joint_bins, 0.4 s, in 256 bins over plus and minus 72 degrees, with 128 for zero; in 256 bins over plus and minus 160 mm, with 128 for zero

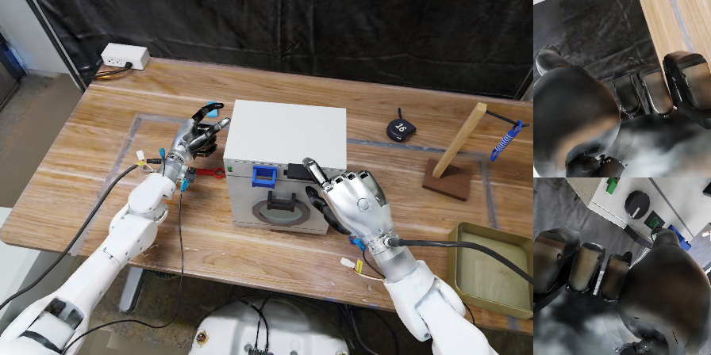R joints -82 -59 -12 -139 -64 -9 -28, 420 -40 306, 62 65 -43, -45 -15 -88, 39, tips 2 -133 245, 2 -183 245, 13 -140 144, 30 -147 140, 45 -146 123. L joints 49 30 23 -76 -36 -15 -2, 661 179 168, 46 -87 18, 81 33 -48, 95, tips -53 107 240, -57 217 239, -17 145 148, 0 152 138, 18 158 127. Camera 38 -11 887, 54 7 -84, 14 -99 0

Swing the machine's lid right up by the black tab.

132 130 124 129 126 127 130 64 131 122 126 130 136 125 128 128 128 128 128 128 128 128 128 128 128 128 128 128 128 128 255 128 128 128 128 128 128 128 128 128 128 128 128 128 128 128
